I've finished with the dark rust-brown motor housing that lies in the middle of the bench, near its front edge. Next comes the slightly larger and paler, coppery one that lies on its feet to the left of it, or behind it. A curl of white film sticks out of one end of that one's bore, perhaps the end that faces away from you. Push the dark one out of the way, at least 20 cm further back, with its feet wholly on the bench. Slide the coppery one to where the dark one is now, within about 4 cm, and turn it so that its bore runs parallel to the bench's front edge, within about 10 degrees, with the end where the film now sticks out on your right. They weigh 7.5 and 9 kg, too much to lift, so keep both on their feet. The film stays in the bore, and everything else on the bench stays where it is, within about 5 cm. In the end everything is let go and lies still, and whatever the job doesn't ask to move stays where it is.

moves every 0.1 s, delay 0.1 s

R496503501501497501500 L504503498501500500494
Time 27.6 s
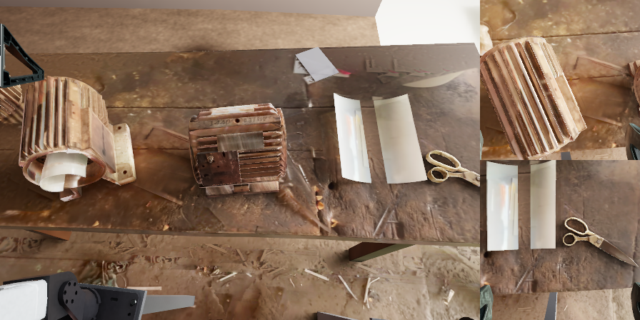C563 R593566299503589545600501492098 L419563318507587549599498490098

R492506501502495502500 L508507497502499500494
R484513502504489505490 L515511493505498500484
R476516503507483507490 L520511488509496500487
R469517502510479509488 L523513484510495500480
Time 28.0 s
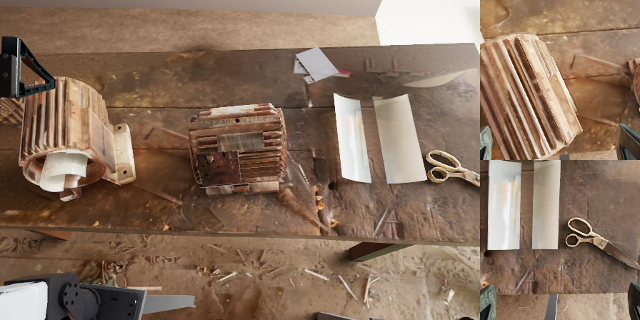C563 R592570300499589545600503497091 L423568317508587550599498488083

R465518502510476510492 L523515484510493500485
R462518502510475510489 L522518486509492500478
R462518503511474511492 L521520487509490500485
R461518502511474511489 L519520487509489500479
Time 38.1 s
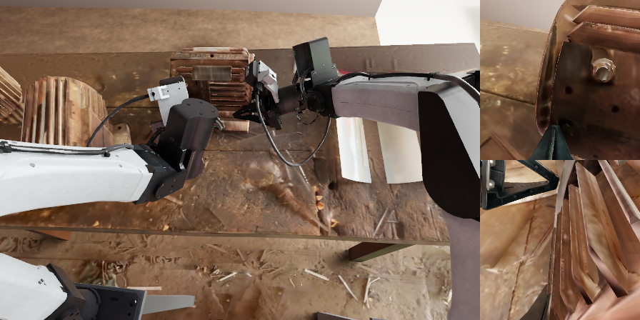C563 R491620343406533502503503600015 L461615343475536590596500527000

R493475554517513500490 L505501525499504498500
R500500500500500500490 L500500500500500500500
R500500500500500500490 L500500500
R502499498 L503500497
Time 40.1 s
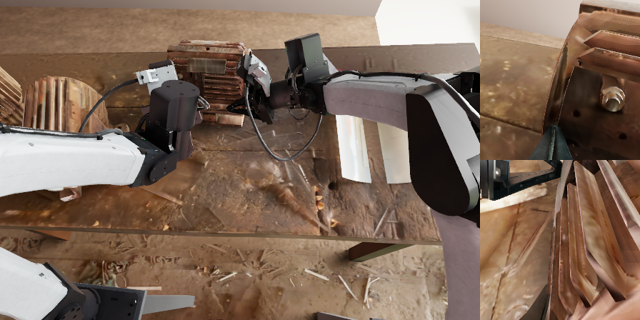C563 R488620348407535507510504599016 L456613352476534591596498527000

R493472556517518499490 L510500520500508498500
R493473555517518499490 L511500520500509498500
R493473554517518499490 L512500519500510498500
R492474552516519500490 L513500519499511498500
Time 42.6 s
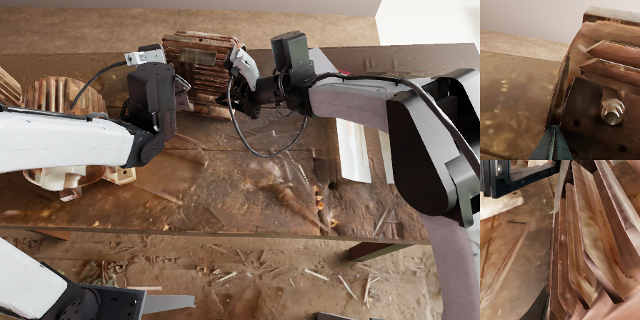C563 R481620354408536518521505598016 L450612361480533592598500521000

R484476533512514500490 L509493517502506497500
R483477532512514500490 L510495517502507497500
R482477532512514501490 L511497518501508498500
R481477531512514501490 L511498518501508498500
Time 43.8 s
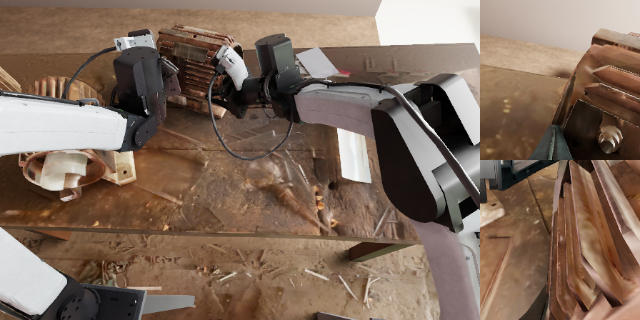C563 R476620356412537529534507594016 L446609369480531593598498521000

R492490515508503501490 L513507506498506499500
R496495512506502501490 L509510503497505500500
R500500509503500501490 L505513501497503501500
R500500509504500501490 L505513501497503501500
R499500509504500501490 L505513501497503501500
R498500509504501501490 L505513501497503501500
R498500509504501501490 L505513501497503501500
R499500509504501501490 L505513501497503501500
R499500509504501501490 L505512501497503500500
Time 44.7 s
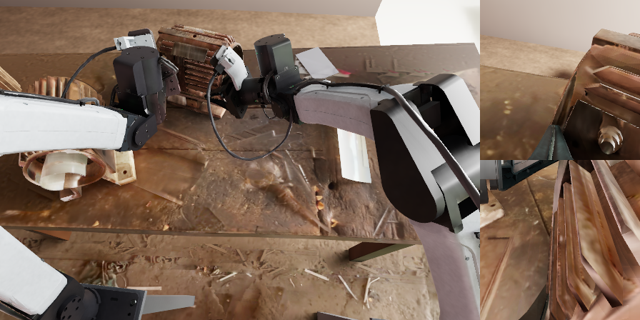C563 R475620356412537529534507594016 L446609369480531593598499521000

R498500508504500501490 L505512501497503500500
R498500508504500501490 L505512501497503500500
R498500508504500501490 L505512501497503500500
R498500508504500501490 L505512501497503500500
R498500508504500501490 L505512501497503500500
R497500508504500501490 L505512501497503500500
R497500508504500501490 L505512501497503500500
R497500508504500501490 L505507500498502500500
R497500508504500501490 L505501499500501499500
R497501508504500501521 L505501499
R498500508504500501521 L504502499
R498501508504500500517 L503502500
R498501505504500499500 L503502500
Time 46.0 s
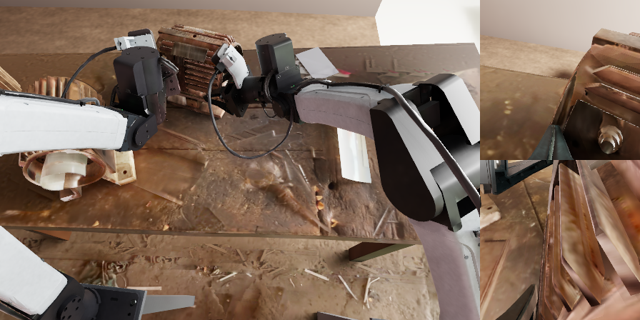C563 R476620358412536531536507593035 L446609369480531593598499522000

R497501502503499499500 L503501500
R497501501503499499500 L503502499
R502500498503499499500 L500498493499502500500
R508499496503499499500 L498494486499503500500
R516497486503499499500 L490481475497508501500
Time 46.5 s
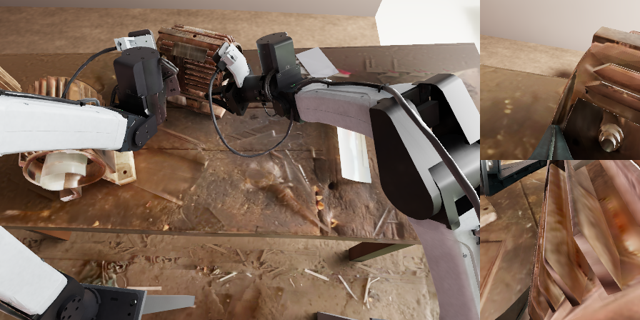C563 R476620359412536531536507593036 L445610368480532593598500521000

R524495475 L482460469498512501500
R518489463502504499500 L476439470501516500500
R509478458503508501500 L472436471501518500500
R496481456501512501500 L474442471499521501500
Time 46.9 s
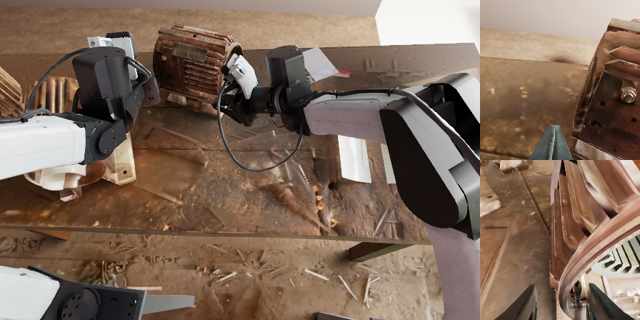C563 R481621353413535536539503592036 L438603358489540591599502511000

R484486454499514500500 L477445470498523502500
R472490447497511501500 L479443472499525502500
R461490440497508502500 L481432476503526501500
R467489452499512502500 L480427477506526501500
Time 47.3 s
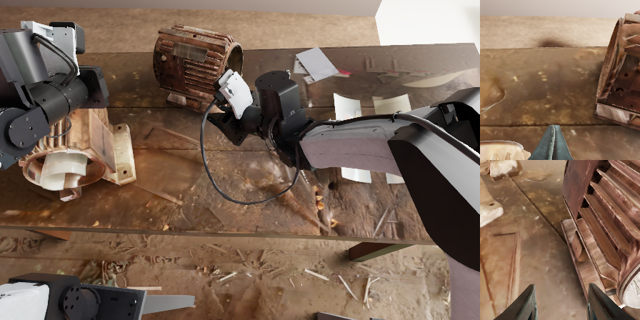C563 R475619340420534549552500585037 L425593347503552585600502495000

R481487469500519501500 L479430474506527502500
R487486478501522501500 L476441469505528503500
R486486479502523501500 L474449467506529504500
R483486476502522502500 L472465467507529505500
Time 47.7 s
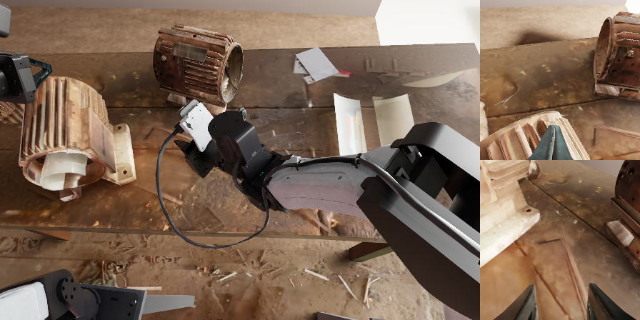C563 R462619326426534558562500579037 L412579337520558579597496478000

R483485477502522502500 L471481469508530506500
R482485481503523502500 L472500471508530507500
R482490482502523501500 L472508476511530508500
R482498482501523500500 L474516480512530510500
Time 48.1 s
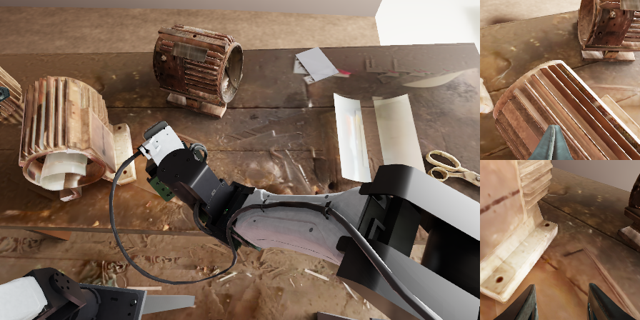C563 R451614316436530571574500567037 L400581324539563567590487459000

R483504481501523499500 L472522483513529512500
R482503482501522499500 L473529486512528513500
R482500482502522500500 L472534487511526513500
R482496484502521501500 L474536488509524512500
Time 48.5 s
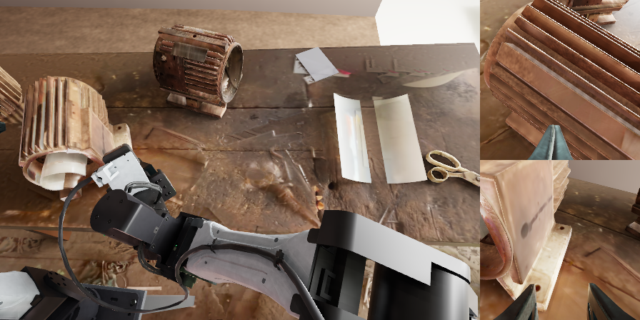C563 R440614307450530581585498553037 L391594317556562555577486438000

R483496486502521501500 L475537487507522512500
R489496493502518501500 L481528489506518511500
R495496498502514502500 L485520491505514510500
R503499502502510501500 L490507496505509508500
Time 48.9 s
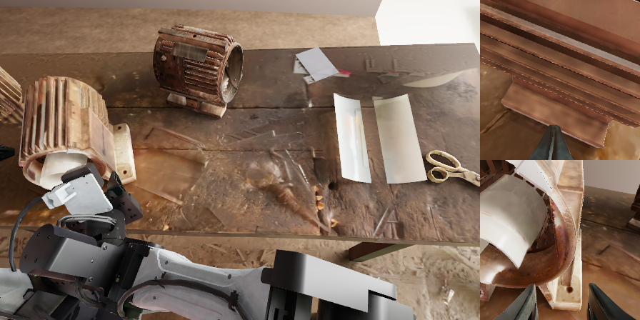C563 R430612300463528589592498539037 L385608312563563545564491424000

R506502503501507499500 L492499499504505506500
R507505503500504497500 L493495500504502504500
R507506503500503497500 L494493501503501503500
R506507502500502497500 L494493501503500503500
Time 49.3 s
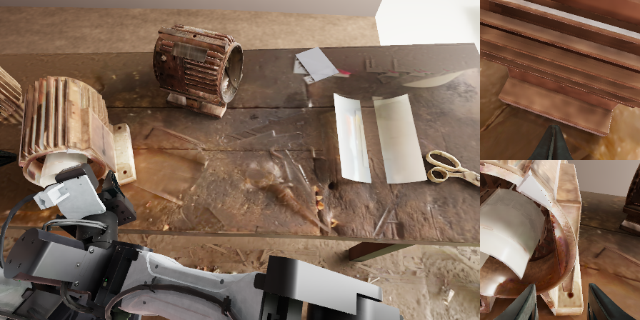C563 R430610301467526591594500534037 L384610312563565542559495420000

R506507502500502497500 L495494501502500502500
R505507502500501497500 L496495500
R503506501 L498496500
R502506500 L499498500
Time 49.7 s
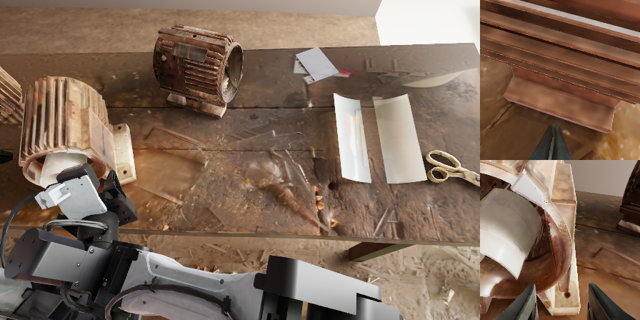C563 R431610301469526591595499532037 L383609312562565543559497420000

R502506499
R502505500
R502505500
R501503500
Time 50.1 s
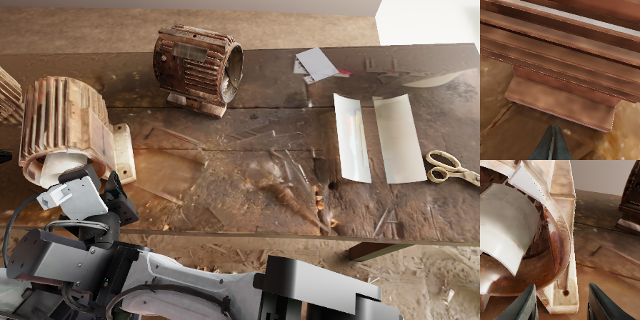C563 R431611301469526591595498532037 L383609312562565543559497420000

hold
hold
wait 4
R497499506499499499500
R494499513
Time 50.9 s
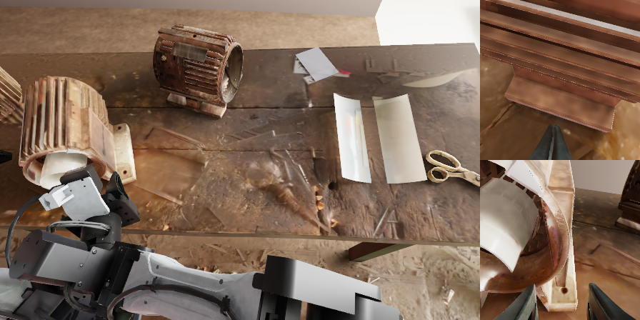C563 R431612301469526591595498532037 L383609312562565543559497420000

R491499520 L503498505501499500500
R490495527 L507497510501498500500
R491493528 L512497513
R491492525 L518495513
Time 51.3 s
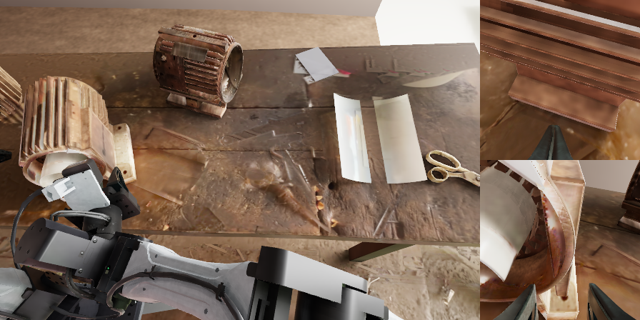C563 R430615306470528591595495532037 L382609313561566545560498420000

R491493520 L521497510500499498500
R492493516499499503500 L519499507
R493492513499499503500 L517501505499499497500
R494490511500499504500 L516501504
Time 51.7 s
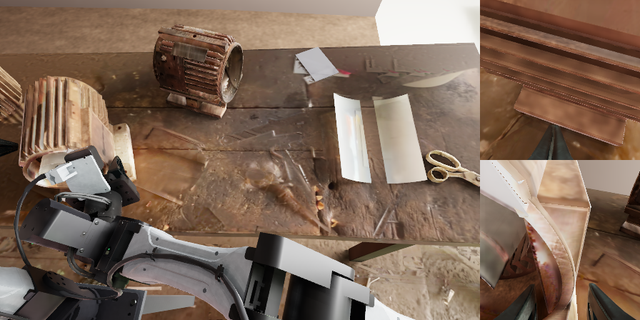C563 R428615311471529591595495532037 L386608316559566546561500420000

R495489509500499504500 L515501503
R496490508500500503500 L515501502499500498500
R496490506500500503463 L513501501
R497490505500499503463 L511502501
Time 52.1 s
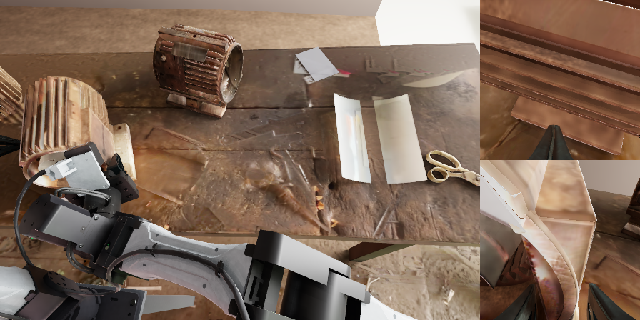C563 R428615313470529591595498532031 L388608317560566545561499421000

R499491506501499500476 L509502500
R499492505502498495478 L509502500
R499492505503497493479 L509502499
R498492505503496492480 L509502500
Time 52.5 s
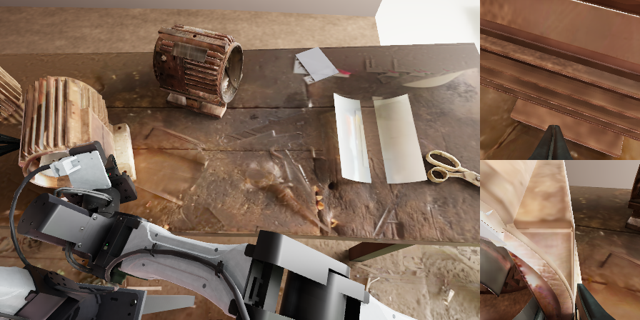C563 R428615313470528591595507529021 L389608318559567545561499421000

R498493505503496491480 L506501500
R498493505503496491490 L504500500
R498492505504496491490
R498493505504496491490
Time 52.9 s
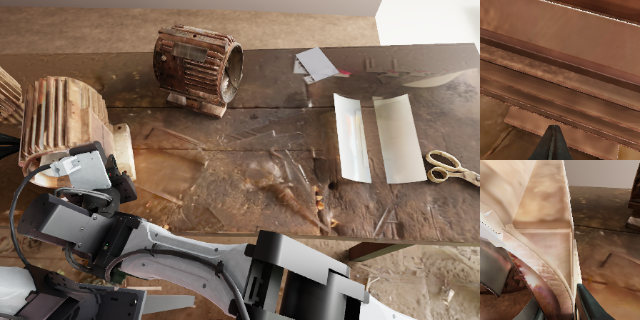C563 R428615313470528591595507529021 L390608317561566545561498421000

R499493505503496491490
R498493505503496491490
R498493505503496491490
R498493505504496491490
R498493505504496491490
R499493505503496491490
R498493505503496491490
R498493505503496491490
R498493505504496491490
R498493505504496491490
R503491502503501495490 L505499501500501498500
R509489500503506499490 L511497502501502497500
R513485500505508499490 L514497503501502496500
R517481501506510497490 L517497503501503494500
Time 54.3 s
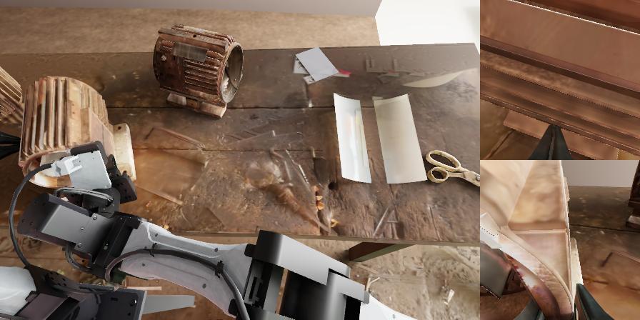C563 R428615313470528591595510528020 L391608318561566545560498420000

R521478503507511494490 L520496503501503493500
R524475503508513493490 L523496503501503492500
R526474503509513493490 L525496503501503492500
R528472503509514493490 L527496503500504491500
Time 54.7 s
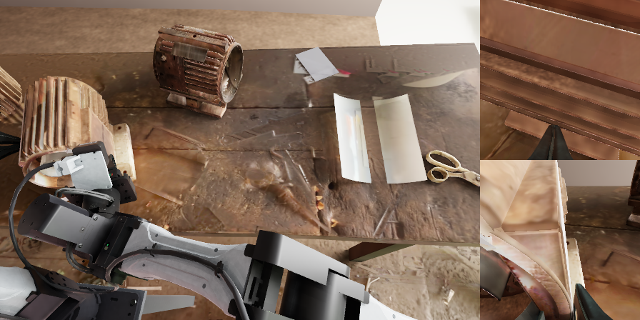C563 R428614313470527591595512527019 L391608318560566545560499420000

R529473503509513492490 L528495502500504490500
R530472503508513492490 L530495502500504490500
R532472503508513491490 L531495502500504489500
R533472504508512491490 L532495501501504489500
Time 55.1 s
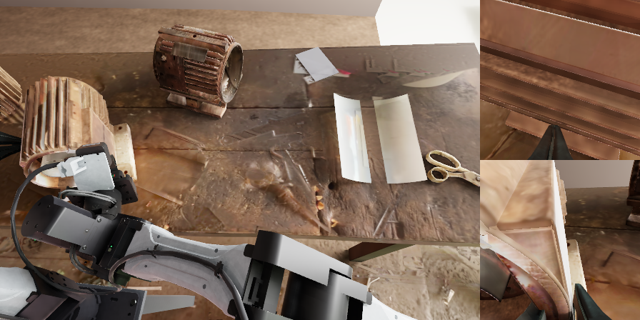C563 R428614313470526592595514527018 L392608317560566545560500420000

R534472504508512490490 L533495502501504489500
R534472505508511490490 L534495502501504489500
R534473505508511490490 L534495502501504489500
R534473505508511490490 L534495502501504488500
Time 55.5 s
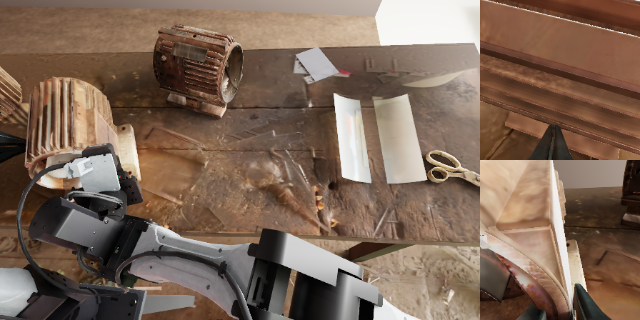C563 R431614312470525592595515527018 L394608317560566545560500420000

R533473505507511490490 L534495502501504488500
R533473505507511490490 L533494502501504488500
R533473505507511490490 L533494502501504489500
R534473506507511490490 L533494502501504489500
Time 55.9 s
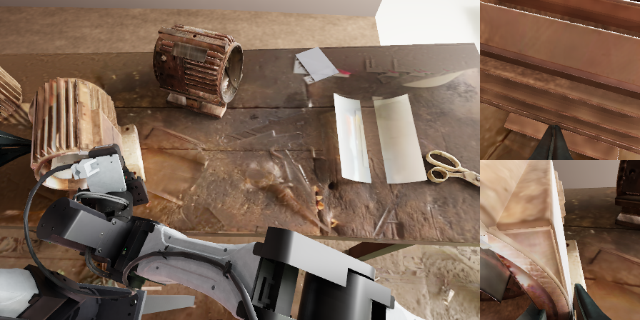C563 R433614312470525592595515527018 L397607316561565545559500419000

R534474506507511490490 L533494502501504489500
R535474506508511490490 L532494502501504488500
R536474507508511490490 L532494502501504488500
R537474508507512490490 L531494503501504489500
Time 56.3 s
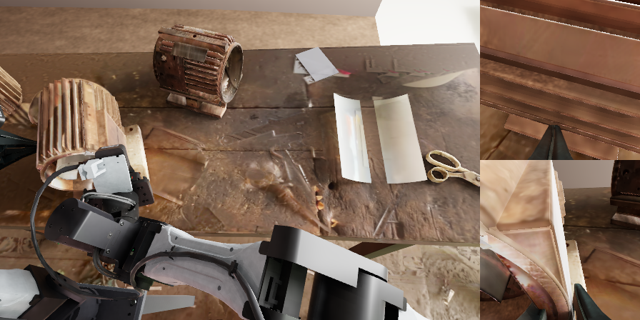C563 R436614311470525592595515527018 L399607315561565545558501419000

R537474508507512489490 L531494503501504489500
R537474509507512490490 L530494502501504489500
R538474509508513490490 L530494502502504489500
R539474510508513490490 L530494502502504489500
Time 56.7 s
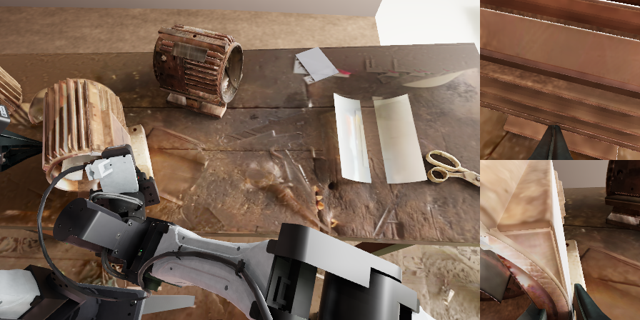C563 R439614311469526592595515528018 L402607315562565544557500418000

R539475510508513490490 L530494502502504489500
R540475510508514490490 L530494502501504489500
R541475511508514490490 L530494502501503489500
R541475511508514490490 L530494502501503489500
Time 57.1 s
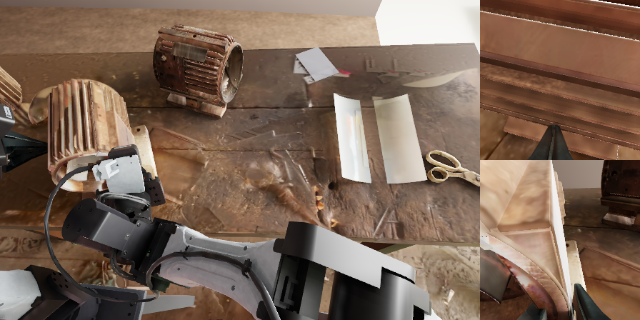C563 R441614311468525591595515529017 L405607314563564544556501417000

R542475511507514490490 L530494502501504489500
R542475511507514490490 L530494502501504489500
R543474511507515490490 L530494502501504489500
R543474512508515490490 L530493501502504489500
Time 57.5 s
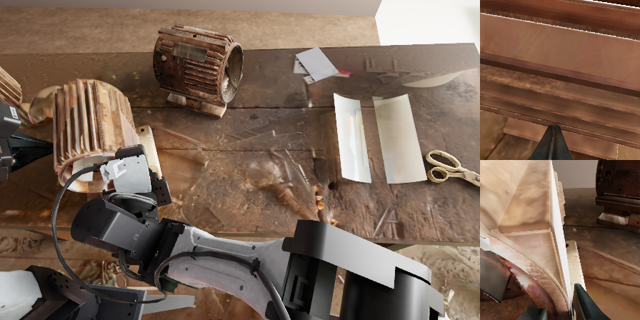C563 R444614311468526591595515529017 L407607314563564543555501417000

R543474512508515490490 L530493501502504489500
R544474512508515490490 L530493501501504489500
R545474512508515490490 L530493501501504489500
R545474512508515491490 L530493501501504489500
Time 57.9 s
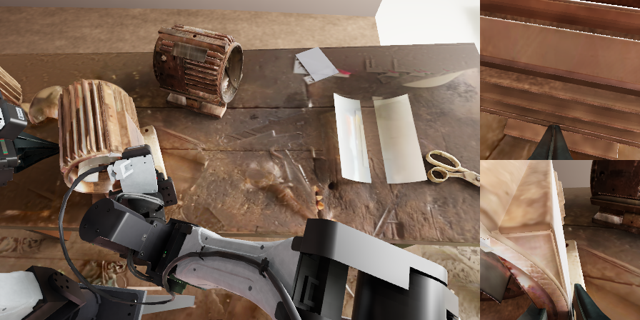C563 R446614310468526591594515530017 L410607314564564542554501416000

R546474512508516491490 L530493501501504489500
R546474513508516491490 L530493501501504489500
R546474512508516491490 L530493501501504489500
R546474513508516491490 L530493501501504488500
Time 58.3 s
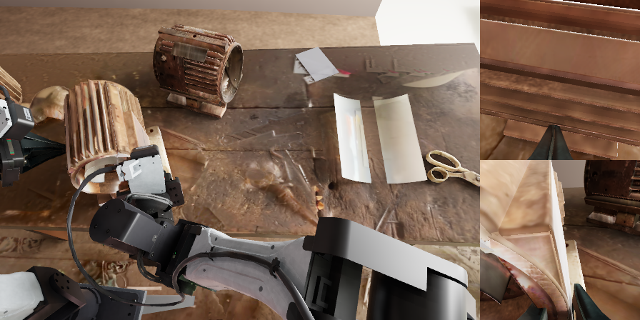C563 R450614310467526591594515530017 L413606313564564541553501415000

R547474513508516491490 L530493500501504488500
R547474513509516491490 L530493500501504488500
R548475513508517491490 L531493500501504489500
R549475513508517490490 L531492500501504489500
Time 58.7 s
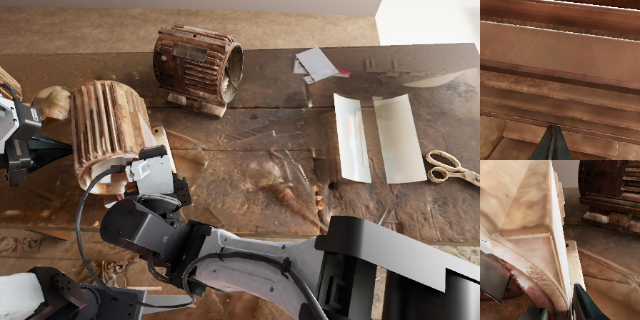C563 R453614310467526591594515530017 L417606313565564541552501414000

R549474513508517491490 L531492500501504489500
R549474513509517491490 L531493499501504488500
R549474513509517491490 L531492499501505488500
R549475513508517491490 L530492499500505488500
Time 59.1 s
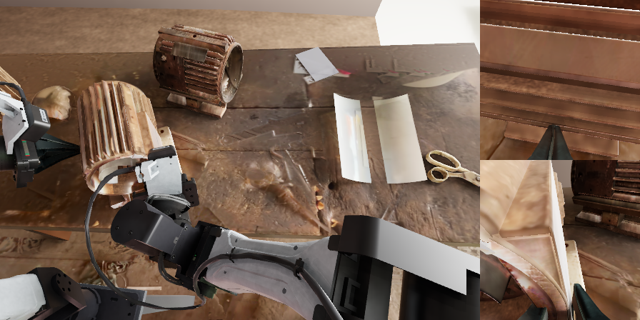C563 R457614309467526591594515530017 L420606312565564540551502414000

R550474513508518491490 L531492499500505488500
R550474513508518491490 L531492499500505488500
R551474513509518492490 L531492498500505488500
R551474513509518491490 L531492498500505488500
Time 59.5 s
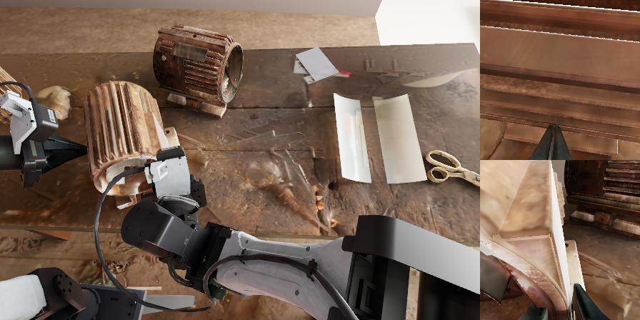C563 R460613309467526591594515530017 L423606312566564539549502413000

R551474513508518491490 L531492498501505488500
R552474513508518491490 L531492498500505488500
R552473513509518492490 L531493497500505488500
R552474513509518492490 L531493497499505488500
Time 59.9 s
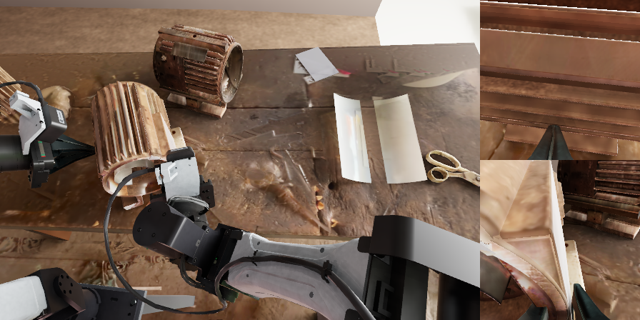C563 R464613308467526591594515530017 L428606311567564538547502412000

R552474513509518492490 L531492496499505489500
R552474513509519492490 L531492496499506489500
R552474513509519492490 L531493496499506489500
R553474513508519492490 L531493496499506489500
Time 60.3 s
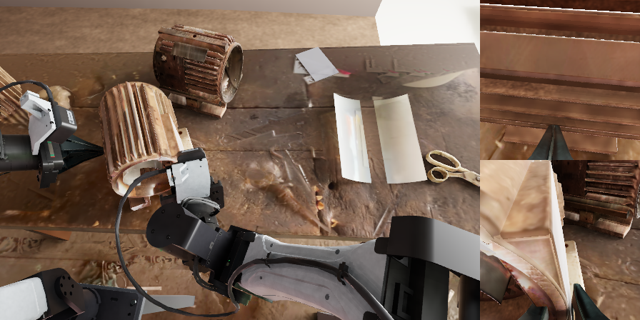C563 R468613308467526591594515530016 L432606311568564536546502411000

R554474513508519492490 L531493495498506489500
R554473512509519492490 L531493495498506489500
R554474512509519492490 L531493495498506489500
R554474513509519493490 L531493495498506489500
